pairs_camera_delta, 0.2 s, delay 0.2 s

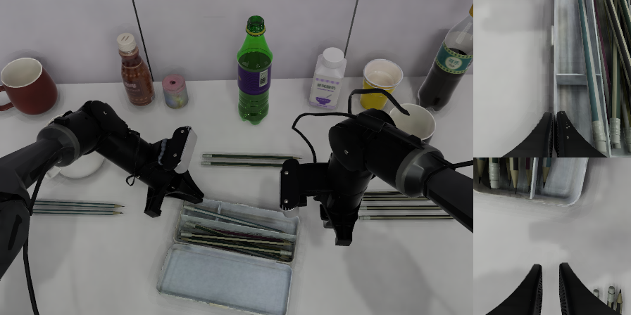R 150 97 708, 0 55 83, 5 -83 55, 11. L -72 67 774, 66 53 54, -20 81 -55, 2. Camera 713, -1 -55 -84

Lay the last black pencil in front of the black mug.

R: position x=-62 y=+10 z=-9 rotation rx=+0.5 ry=+1.8 rz=+1.0 grip=-1 | L: position x=+0 y=+0 z=+0 grip=-2
